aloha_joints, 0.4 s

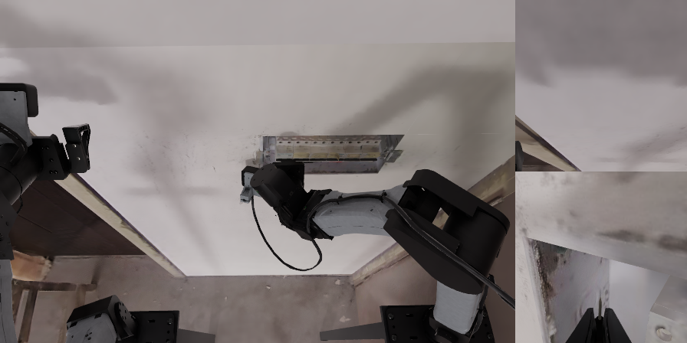R joints 54 115 54 13 42 -54, 351 -24 27, 84 1 -55, 55 1 84, 7. L joints 18 52 66 -48 15 11, 278 355 309, 84 0 -54, 0 -100 -1, 98. Camera -23 42 790, 42 0 -91, -2 -100 -1
[0.320, 0.911, 1.148, -0.829, 0.265, 0.186, 1.00, 0.936, 2.000, 0.946, 0.226, 0.726, -0.947, 0.07]

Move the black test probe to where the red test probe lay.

[0.320, 0.911, 1.148, -0.829, 0.265, 0.186, 1.00, 0.928, 2.034, 0.956, 0.215, 0.713, -0.937, 0.20]
